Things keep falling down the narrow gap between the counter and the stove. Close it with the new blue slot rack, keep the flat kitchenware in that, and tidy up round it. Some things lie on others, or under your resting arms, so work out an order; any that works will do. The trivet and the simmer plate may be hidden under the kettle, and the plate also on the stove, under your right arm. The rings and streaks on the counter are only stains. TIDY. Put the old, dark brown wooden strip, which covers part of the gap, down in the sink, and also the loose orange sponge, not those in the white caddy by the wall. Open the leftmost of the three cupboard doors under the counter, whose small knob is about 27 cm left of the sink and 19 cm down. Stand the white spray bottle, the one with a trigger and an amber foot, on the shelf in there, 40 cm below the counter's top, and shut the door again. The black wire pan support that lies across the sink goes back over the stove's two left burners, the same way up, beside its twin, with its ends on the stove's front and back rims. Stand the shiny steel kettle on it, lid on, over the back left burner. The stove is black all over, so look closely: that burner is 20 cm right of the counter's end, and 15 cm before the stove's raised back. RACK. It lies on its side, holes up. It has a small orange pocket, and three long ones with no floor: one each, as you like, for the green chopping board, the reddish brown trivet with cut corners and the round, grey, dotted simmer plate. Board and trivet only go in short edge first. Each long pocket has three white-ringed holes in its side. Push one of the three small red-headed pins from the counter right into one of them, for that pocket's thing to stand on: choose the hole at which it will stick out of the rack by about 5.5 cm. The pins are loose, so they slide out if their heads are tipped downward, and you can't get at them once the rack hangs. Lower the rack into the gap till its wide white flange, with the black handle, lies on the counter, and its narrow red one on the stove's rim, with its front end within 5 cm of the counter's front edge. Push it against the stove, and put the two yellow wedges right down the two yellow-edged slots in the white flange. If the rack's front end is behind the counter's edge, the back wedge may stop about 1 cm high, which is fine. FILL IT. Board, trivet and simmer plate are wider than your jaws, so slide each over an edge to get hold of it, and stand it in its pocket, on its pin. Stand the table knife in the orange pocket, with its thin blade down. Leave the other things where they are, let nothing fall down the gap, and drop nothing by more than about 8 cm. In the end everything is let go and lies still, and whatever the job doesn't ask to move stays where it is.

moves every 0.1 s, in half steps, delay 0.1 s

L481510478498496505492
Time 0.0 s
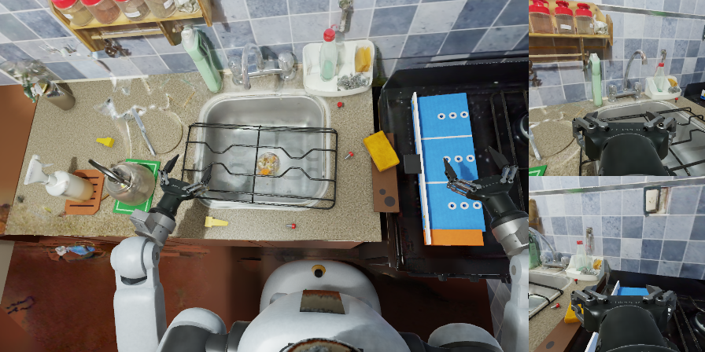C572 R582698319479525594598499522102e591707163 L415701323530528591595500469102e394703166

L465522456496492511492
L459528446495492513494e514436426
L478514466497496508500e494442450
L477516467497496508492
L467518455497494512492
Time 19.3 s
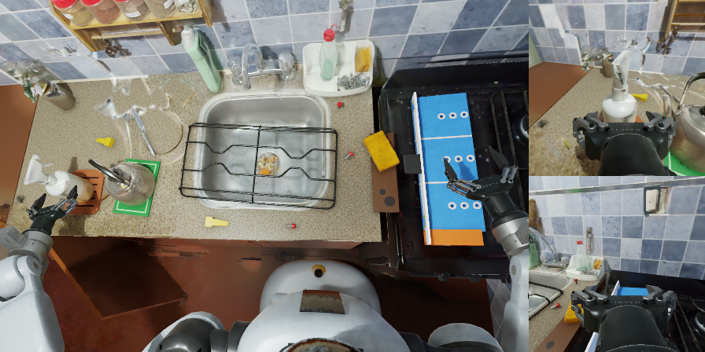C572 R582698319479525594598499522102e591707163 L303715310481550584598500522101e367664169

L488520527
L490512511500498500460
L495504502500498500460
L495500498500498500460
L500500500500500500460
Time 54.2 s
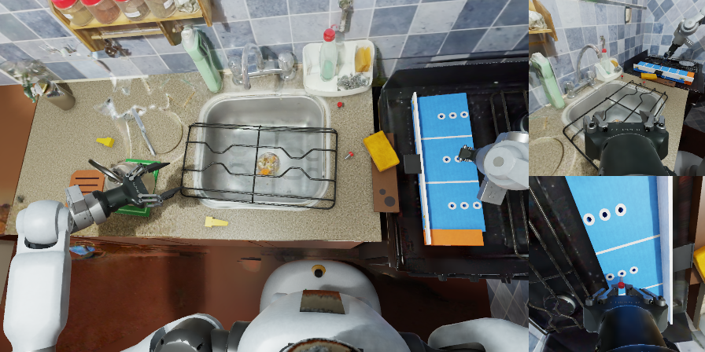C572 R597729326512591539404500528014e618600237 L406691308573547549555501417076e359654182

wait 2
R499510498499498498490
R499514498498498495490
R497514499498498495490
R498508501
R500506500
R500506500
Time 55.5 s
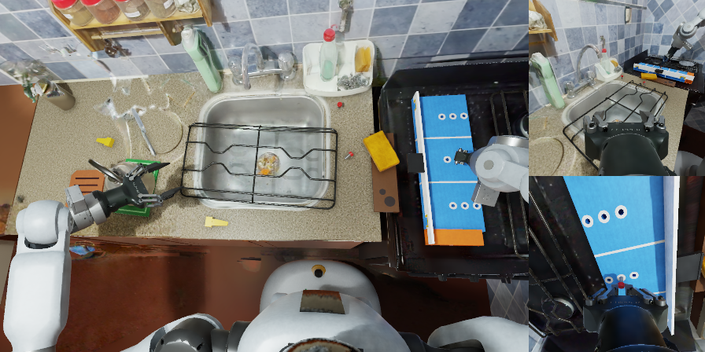C572 R597733325514591539404503527014e617601241 L406691308573547549555501417077e359654182

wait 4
R501502502
R502502504
R502502504
R502502505
R502502504
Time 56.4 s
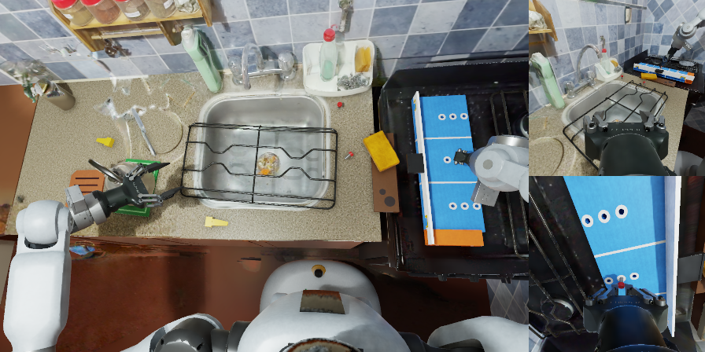C572 R597734326514591538404503527014e617601242 L406691308573547549555501417077e359654182

R500502500
R499502498505498498490
R498502496511498495490
R497504493511500495490
R496504491511500495490
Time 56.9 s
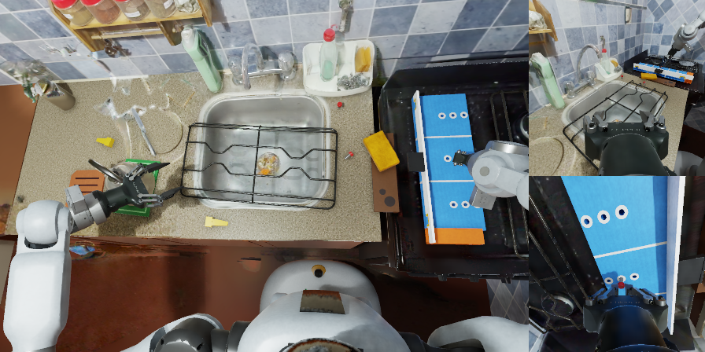C572 R597734326516588544404504526014e617602241 L406691308573547549555501417077e359654182

R496504491513500494490
R496504491515500495490
R496506491519500494490
R497506488519502494490
R495508485509500496490
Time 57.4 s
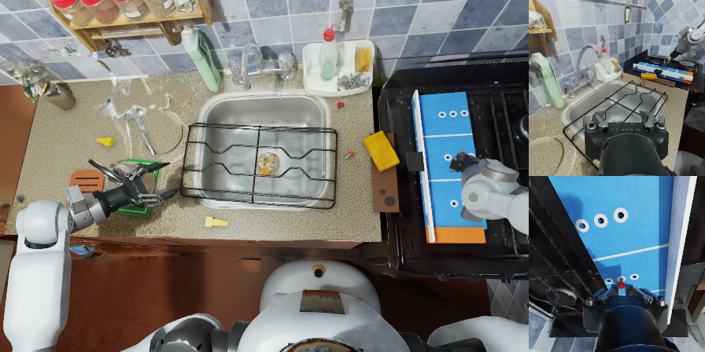C572 R597733326522578559404506528014e619604241 L406691308573547549555501417077e359654182

R495508489
R498504495
hold
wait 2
R500506500501500497490
R502510504501500493490
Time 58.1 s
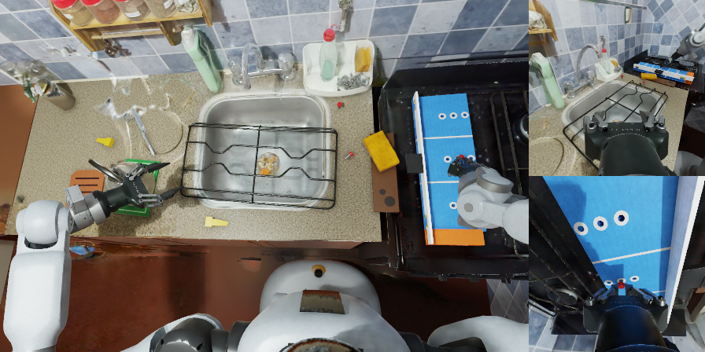C572 R597735325523577559404507528014e619605243 L406691308573547549555501417077e359654182

R500510504501500493490
R500504504501498497514
R502500504502500499513
R502498505502500499511
hold
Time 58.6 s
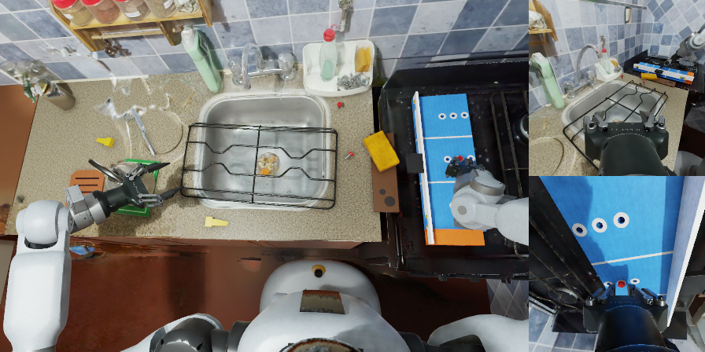C572 R597736325525576560404510527025e618606246 L406691308573547549555501417077e359654182

hold
hold
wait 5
R493468490498502501500
R486436482496502502500
R463442495489506509500
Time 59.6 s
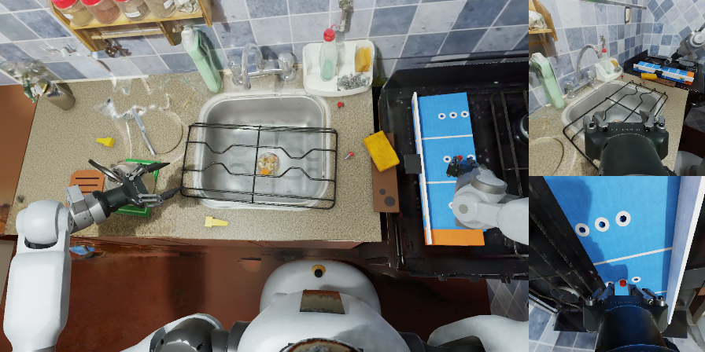C572 R596730324525577558404510528026e617604245 L406691308573547549555501417077e359654182

R450464505480510515500
R442470521479512516500
R442474523477514517500
R439478525477512517500
R441480524477512517500
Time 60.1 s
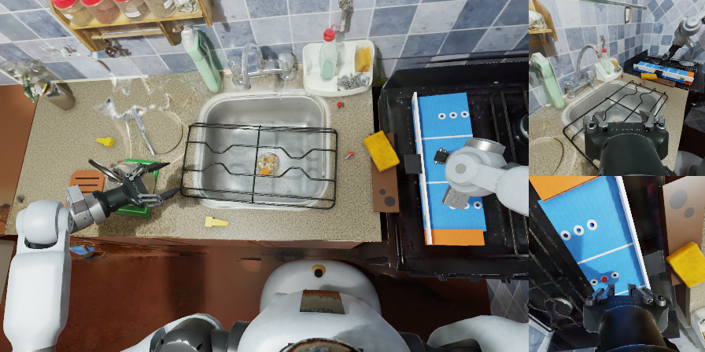C572 R579724325516593533408501539026e611598247 L406691308573547549555501417077e359654182

R440484522475514518500
R441488524475514518500
R441490524475514518500
R440494522475516518500
R439498525475516518500
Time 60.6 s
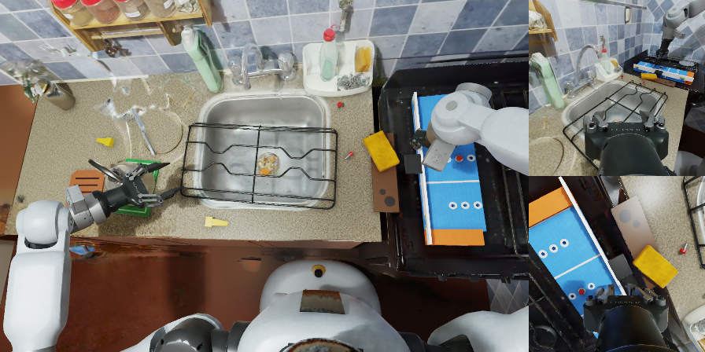C572 R563722327503599510414497550026e603599259 L406691308573547549555501417077e359654182

R439502525475514518500
R439504525475514518500
R438506523475516518500e470542557
R438510523475516518500e472550556
R436512524476516519500
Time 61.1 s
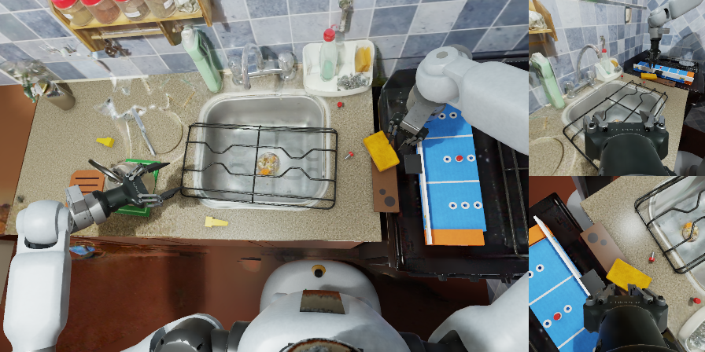C572 R546724331485598486422497562026e594606273 L406691308573547549555501417077e359654182

R440512522478514519500
R450512520480512515500
R461512515485510511500
R481506511493504505500
R484504507493504505500
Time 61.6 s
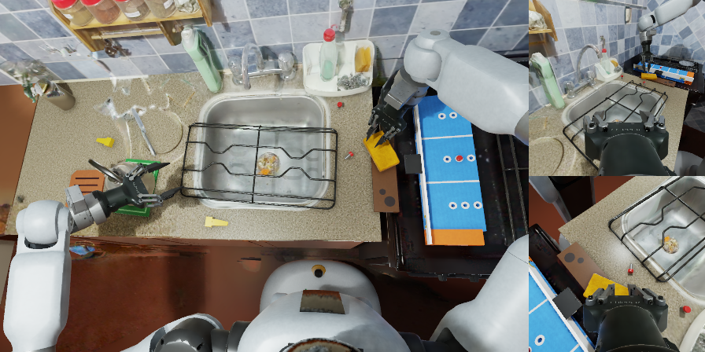C572 R534726334472592473428498570026e588616283 L406691308573547549555501417077e359654182

R478502505492506508500
R479506503492504506500
R484504503493504505500
R485504505495504504500
R488504503495502504500
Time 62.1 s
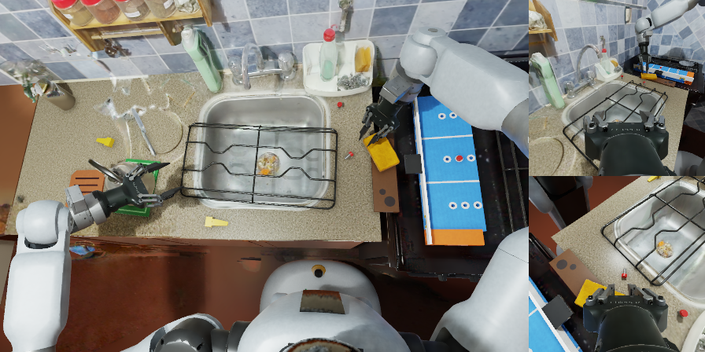C572 R529727335466589469432499573026e586621286 L406691308573547549555501417077e359654182

R486504502495502504500
R486504502493504503500
R492502501
hold
hold
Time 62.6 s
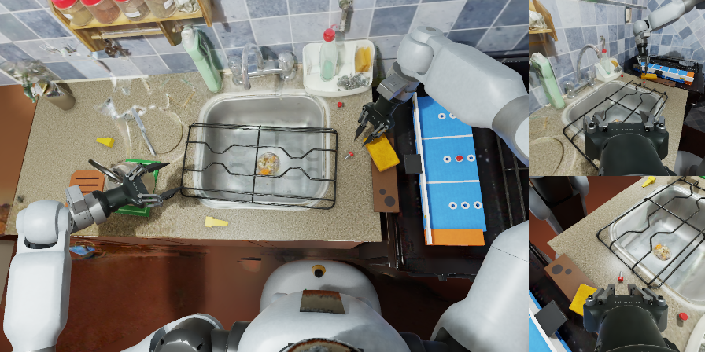C572 R526728336463587466433500574026e585624288 L406691308573547549555501417077e359654182

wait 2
R489524490501510502500
R478550479501518502500
R491540474497510499500
R492530477497506499500
R487532486500508500500
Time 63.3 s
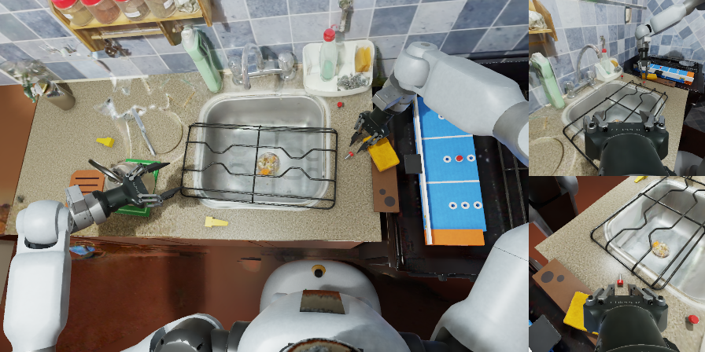C572 R522735334459587471440499580026e586625287 L406691308573547549555501417077e359654182

R492532482
R495524485
R499512494500500500474
R500506496500500500474
R500502496500500500484
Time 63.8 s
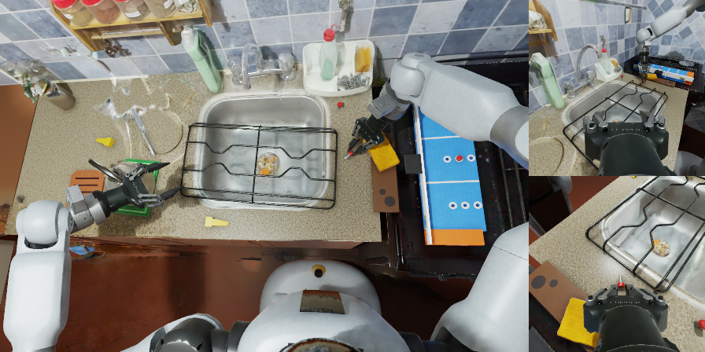C572 R521739332459586471442499581014e586626287 L406691308573547549555501417077e359654182

R500502496500500500487
R503502497499500498487
R503502497499500498487
R503486497
R503468497
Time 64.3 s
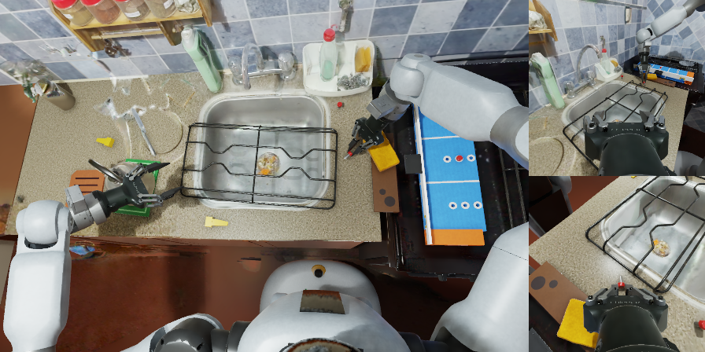C572 R521739331460587471442500581014e587625287 L406691308573547549555501417077e359654182

R499454503
R498452505
R497470503
R497488503
R497496499
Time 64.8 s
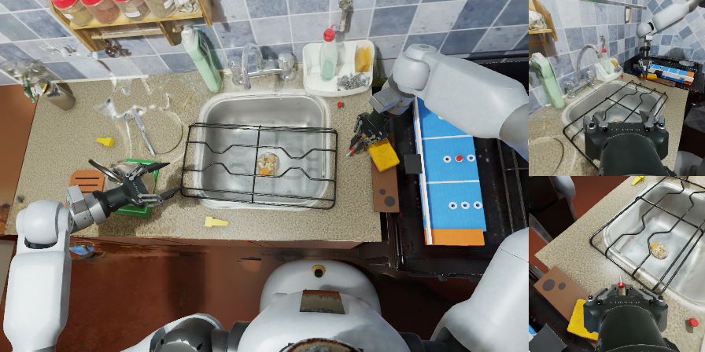C572 R521732331460587471442500581014e587621285 L406691308573547549555501417077e359654182

R497496499
R498496501
R499496503
R499496503
hold
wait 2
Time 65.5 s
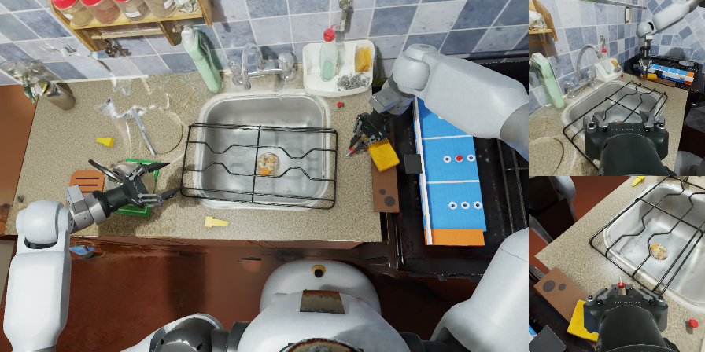C572 R521731331459587471442500581014e589619284 L406691308573547549555501417077e359654182

hold
R519494489510488498490
R539488479520476496490
R545482469522472495490
R546484465522472495490
R546484465522472495490
R545484463520472496490
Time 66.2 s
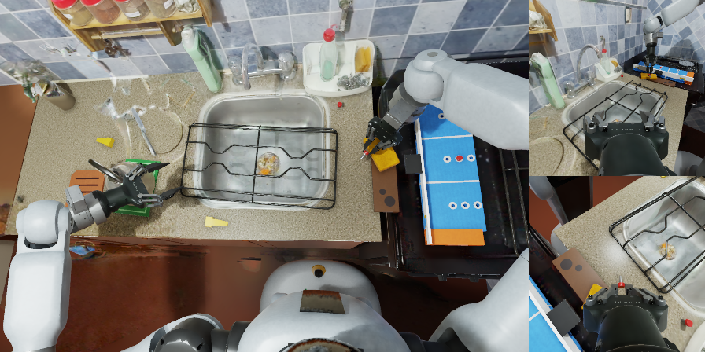C572 R533727326470594482424488564014e597612275 L406691308573547549555501417077e359654182

R545484463520472496490
R546486465522472495490e558492442
R543486464522472495490e560500439
R539486463521472497490
R539486465522472495490
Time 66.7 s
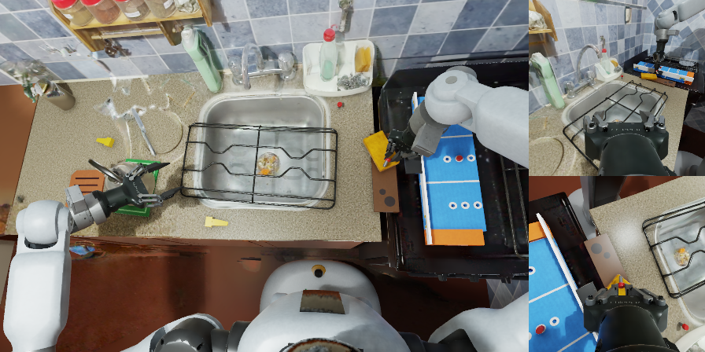C572 R546724320478598495410482539014e610609260 L406691308573547549555501417077e359654182

R541490464522472495490
R539490463522472495490
R540492463522472495490
R539492463522472495490
R538494462520472496490
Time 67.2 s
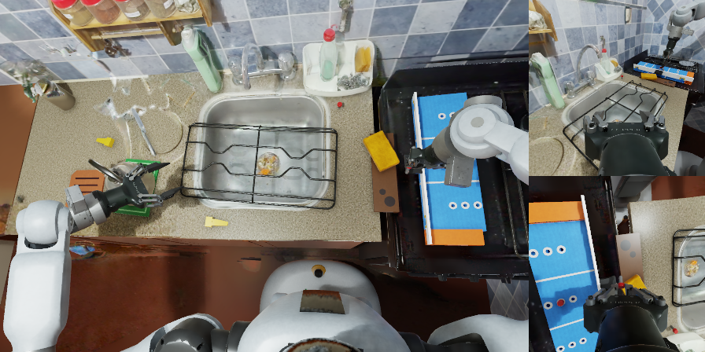C572 R559721314485598513402483511014e624615240 L406691308573547549555501417077e359654182

R536496462520472496490
R537498464522474495490
R536502462522474495490
R535506461523472497490
R534508459523472497490e494468391
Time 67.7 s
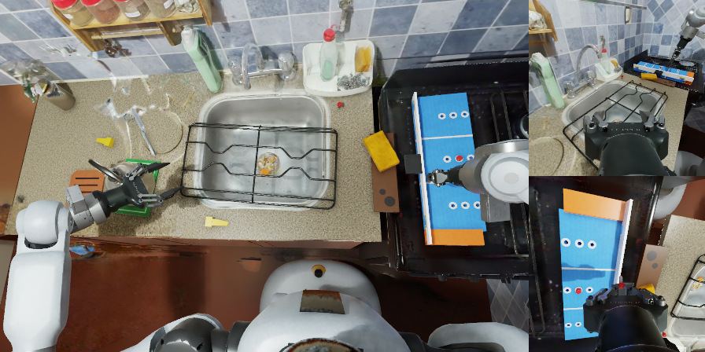C572 R570720307485595529402489484014e633625216 L406691308573547549555501417077e359654182

R550510454525470491490e479438383
R553514446526468491490e456400386
R556518438527468492490e437376397
R541514445515480494490e450408435
R533516451507488495490
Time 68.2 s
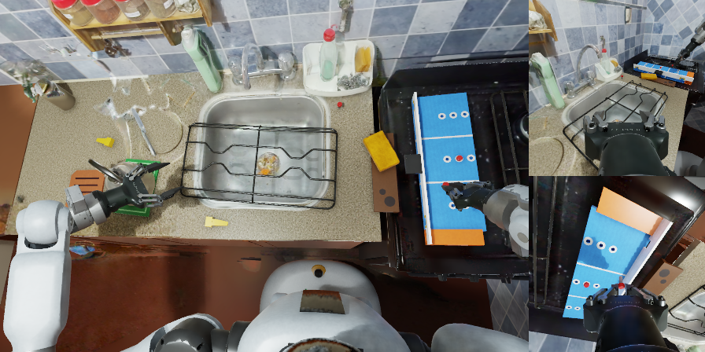C572 R581723299483588544408501462014e626610197 L406691308573547549555501417077e359654182

R523512468514484496490
R528516464509488496490
R514510477503494497490
R505514487
R501518493500498500490
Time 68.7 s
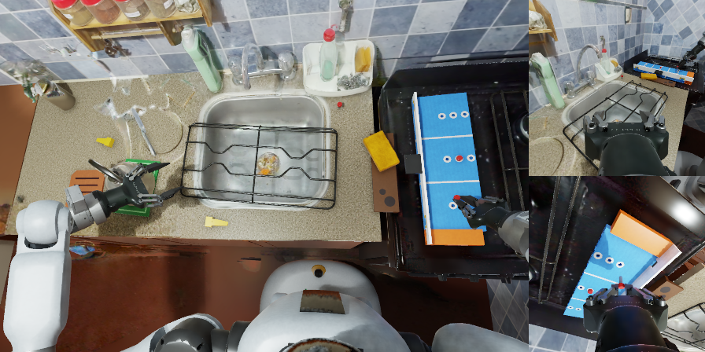C572 R585725294481585550412508454014e621602192 L406691308573547549555501417077e359654182

R499522492
R501520493500498500490
R502518495
R503518492
R504518494
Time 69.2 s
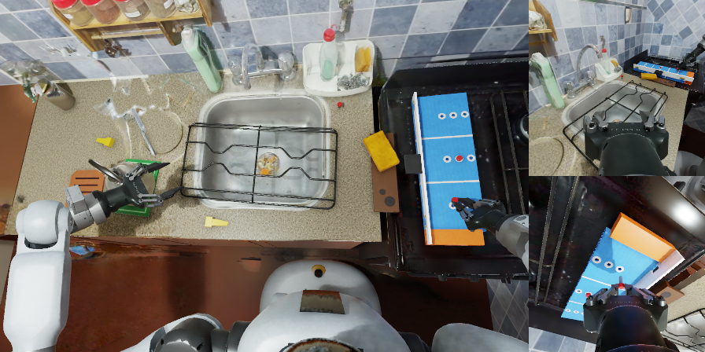C572 R585729293480584550412508452014e622603193 L406691308573547549555501417077e359654182

R502514495500498500490
R500508496
R500504496
R500502496
R501502497
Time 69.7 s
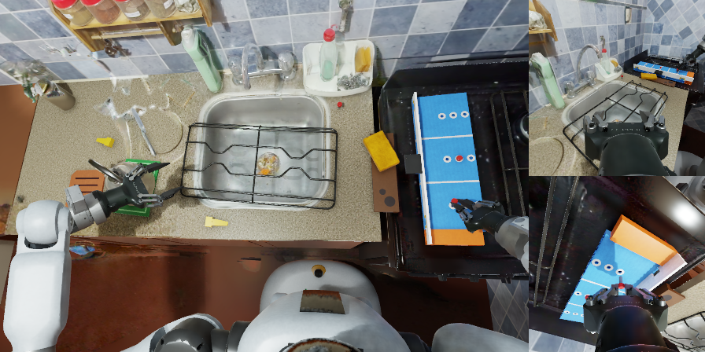C572 R585730293480584550413508452014e623604194 L406691308573547549555501417077e359654182

hold
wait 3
R502506499
R504512498501502502490
R504516500
R503512501
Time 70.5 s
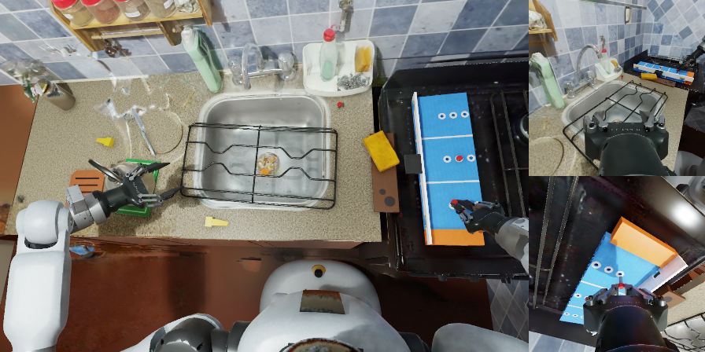C572 R586732293480584550413507452014e623604195 L406691308573547549555501417077e359654182

R501508502
R500508500
R500506500
hold
hold
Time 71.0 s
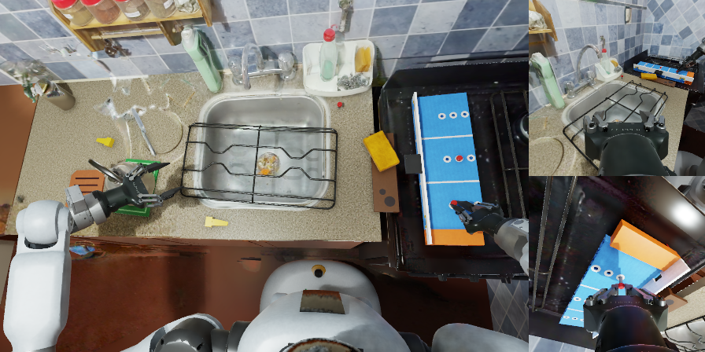C572 R587734293480584550412507452014e624606195 L406691308573547549555501417077e359654182

hold
R499502503500502500490
R499504503
R497502503
R497502503
R498502505
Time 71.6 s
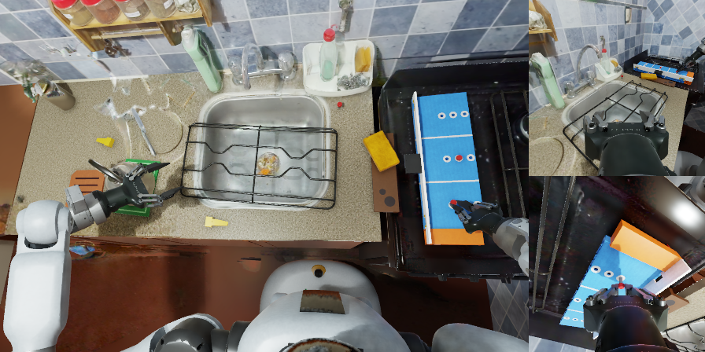C572 R586734293480584550412507453014e625607196 L406691308573547549555501417077e359654182

R498502505
R500502500
R501504497
R503504497503502503490
R504504494508502503490
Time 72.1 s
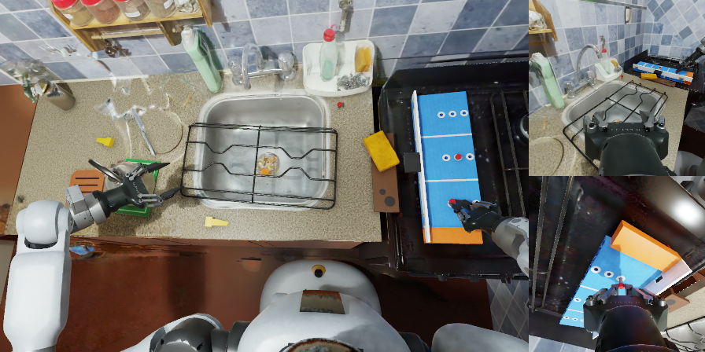C572 R586735294479582553412507453014e625607196 L406691308573547549555501417077e359654182

R506506493509500505490
R505506491510500507490
R507504490512500508490
R507504490512500508490
R508504492515498509490
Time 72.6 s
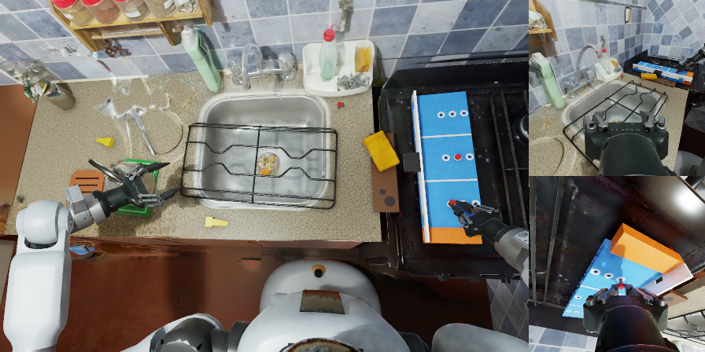C572 R586735293473575561412507453014e625607196 L406691308573547549555501417077e359654182

R507502495518498512490
R507504497510500507490
R505506498
hold
hold
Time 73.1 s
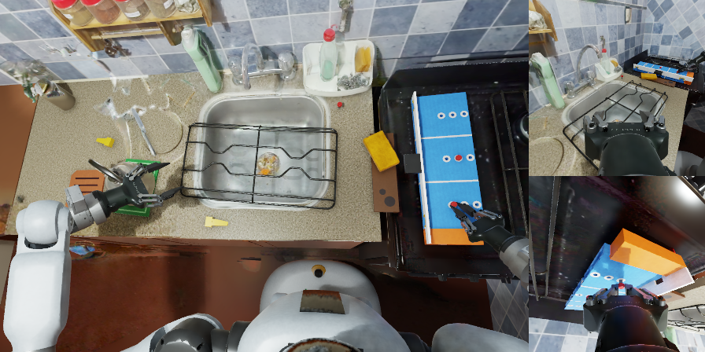C572 R587735292469568566412506452014e625608196 L406691308573547549555501417077e359654182

hold
R499504503
R498510505502502499490
R498510505
R498506501500502500514
R499502498498500501514
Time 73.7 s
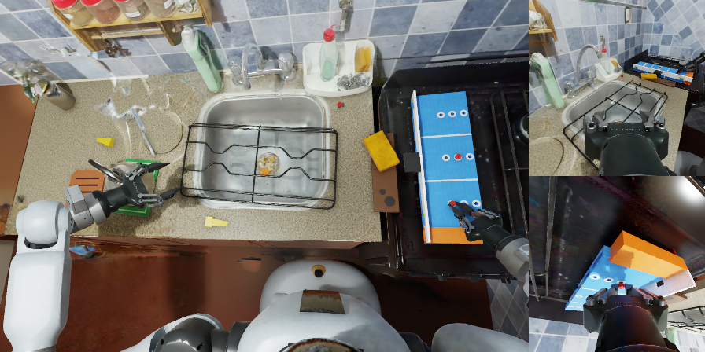C572 R587737293470568567412507453015e626610196 L406691308573547549555501417077e359654182

R497500499498500501511
hold
hold
hold
hold
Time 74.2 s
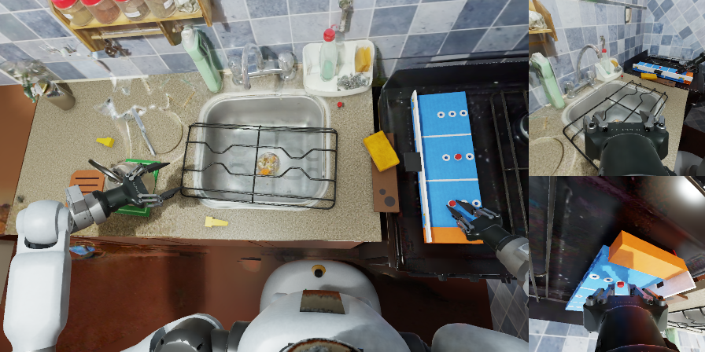C572 R587737293470568567412507453026e625608196 L406691308573547549555501417077e359654182

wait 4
R499468494
R501436488
R484440518500494500500
R465462546498492501500
R461472554500492500500
R456476554500492500500e519526518
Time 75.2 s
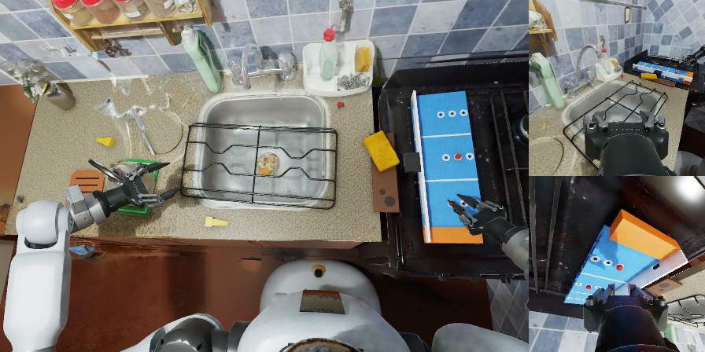C572 R582726298468570563413505450026e623605194 L406691308573547549555501417077e359654182

R451480558499492503500e526538524
R450484559498492501500
R472490541
R470490541503496501500
R465496550498496501500
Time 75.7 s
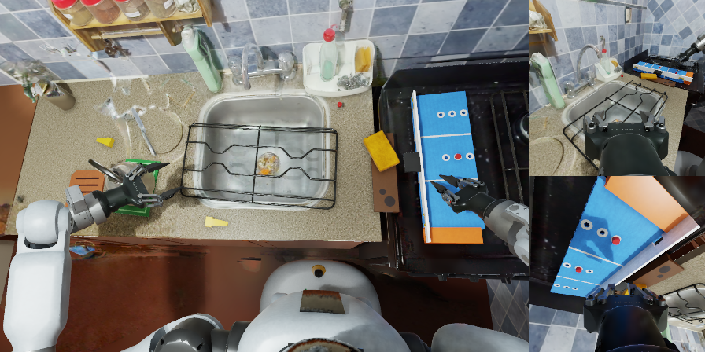C572 R573724309465572560416504446026e629616198 L406691308573547549555501417077e359654182

R452490560499494503500
R471490543
R471492543503498501500
R463498551499496498500
R449494562499494503500
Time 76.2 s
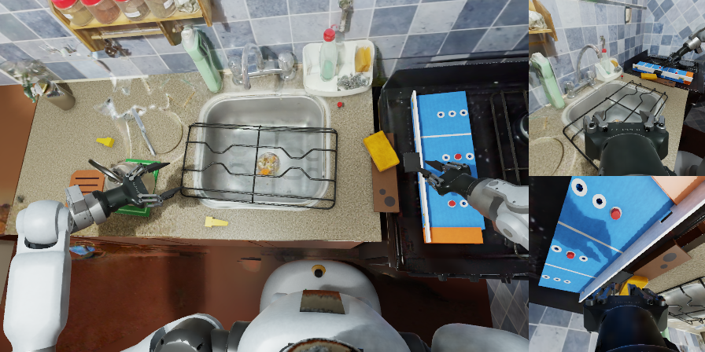C572 R563723320463574556419504442026e634637205 L406691308573547549555501417077e359654182

R468492542
R467488545502498504500
R462496554
R443490564501496506500
R468494540
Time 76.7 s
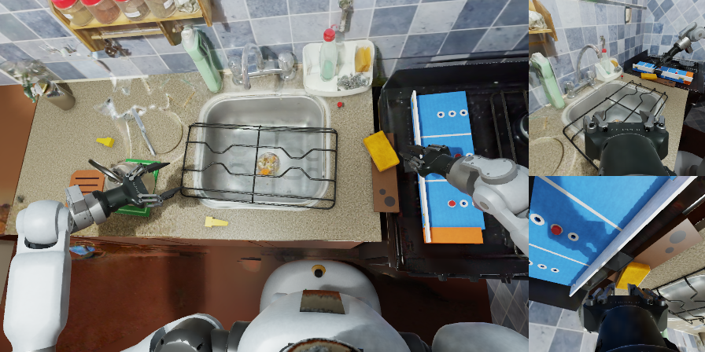C572 R552723331460574554421501439026e634664216 L406691308573547549555501417077e359654182

R475496544501498497500
R461502550497496499500e490482583
R450498559497494499500
R475496544
R472498541501498497500
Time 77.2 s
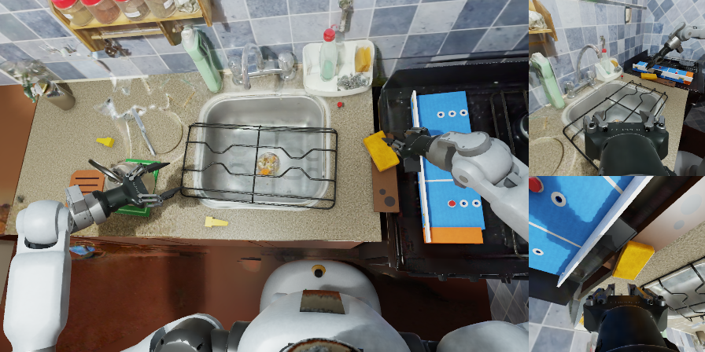C572 R543723343459576551423501437026e631662236 L406691308573547549555501417077e359654182

R463504549499496498500
R447502558497494499500
R471500539e482476554
R471498539
R463502549499498498500
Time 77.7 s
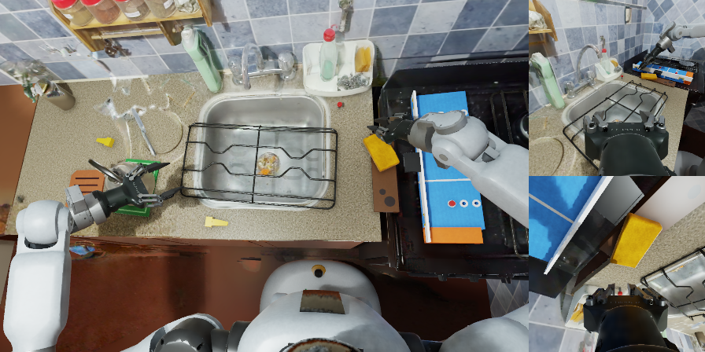C572 R535724352459577549424501435026e627660249 L406691308573547549555501417077e359654182

R451502552497494499500
R471500539e476472550
R477500532e478468540
R479502531499498498500
R475502528
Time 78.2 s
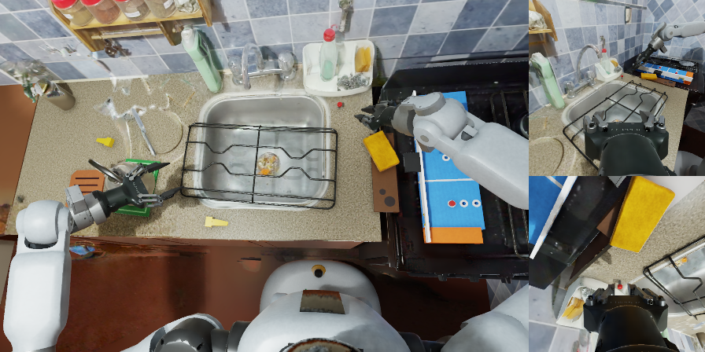C572 R525725361457578546426499432026e621656261 L406691308573547549555501417077e359654182

R483500527
R487500519e483464527
R489500516499498498500e484454524
R495498518
R490498517
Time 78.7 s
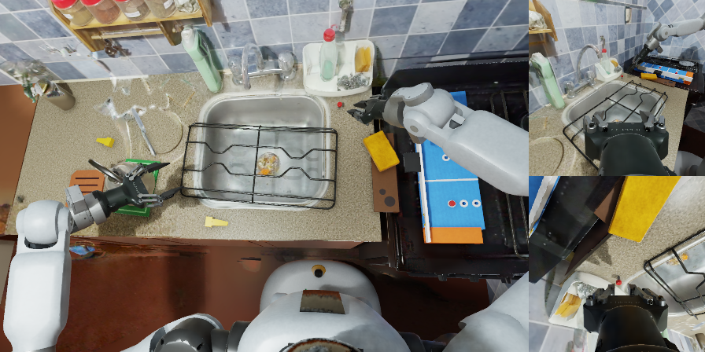C572 R522725365457578545427500431026e617651267 L406691308573547549555501417077e359654182

R489500514e485468520
R491500515e483458521
R499498513
R501498506
R499498503
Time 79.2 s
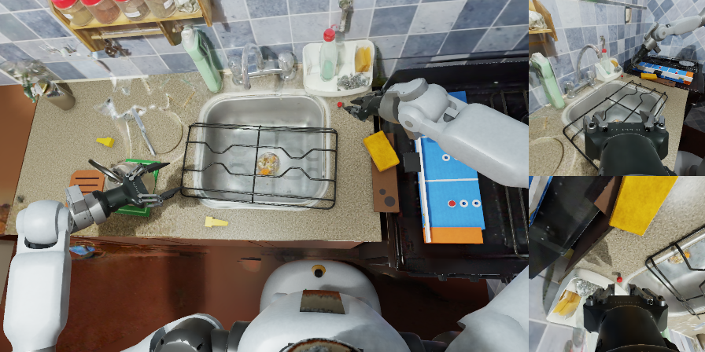C572 R520726367457579545427499431026e614646270 L406691308573547549555501417077e359654182

R500496504
R500496504
R499498503
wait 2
R488522516
R476546530
R483540516
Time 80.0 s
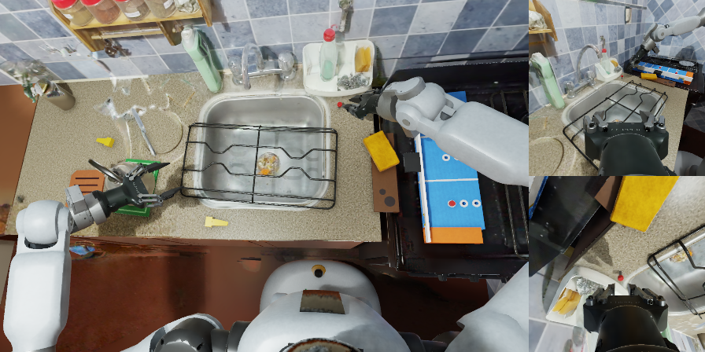C572 R517729370457578546427500431026e612646272 L406691308573547549555501417077e359654182

R491530510e478484520
R489526516e477478521
R492526512
R493520510
R495512504500500500474
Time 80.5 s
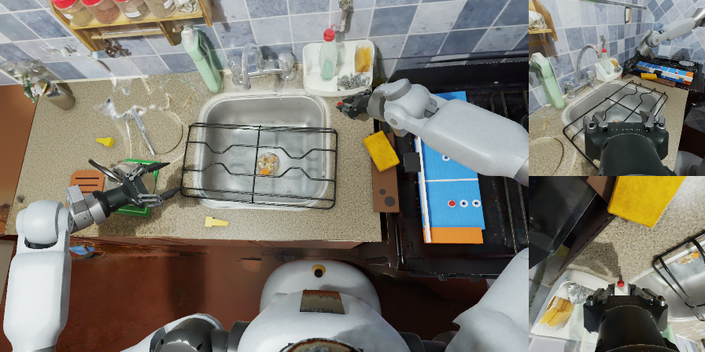C572 R515735373457578545427500432026e607646277 L406691308573547549555501417077e359654182

R497508499499500498474e493494505
R502504499500500500485e497492503
R502504499500500500486
R504504498497500499486
R504504498497500499486
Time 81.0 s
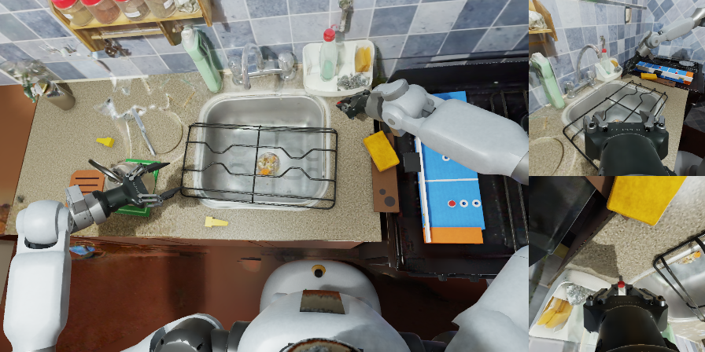C572 R515735374457578545427500431014e606645278 L406691308573547549555501417077e359654182

R501486497
R501468497
R498452501
R497448503
R496468502e499468498
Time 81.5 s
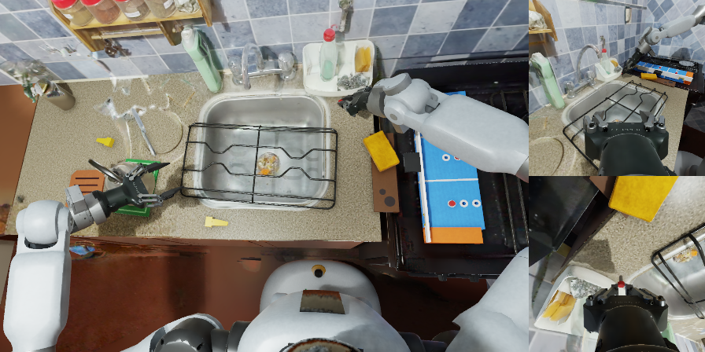C572 R515729373458579544427500431014e606642278 L406691308573547549555501417077e359654182

R498486501e497476499
hold
R495496498
R495496498
R497498499
